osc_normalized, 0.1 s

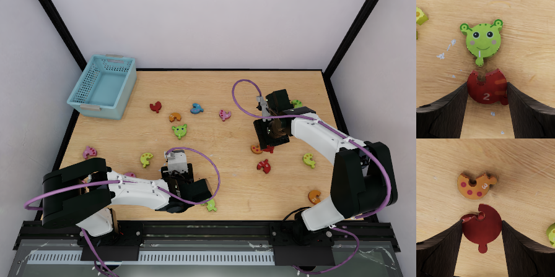R 304 -223 80, 36 9 -93, 27 -96 1, 49. L 196 100 32, 82 13 -55, 14 -99 -1, 49. Camera -119 -3 849, 50 0 -86, 0 -100 0

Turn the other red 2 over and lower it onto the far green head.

[0.000, 0.000, 0.000, 0.000, 0.000, 0.000, 0.18, 0.000, 0.000, 0.000, 0.000, 0.000, 0.000, 0.12]
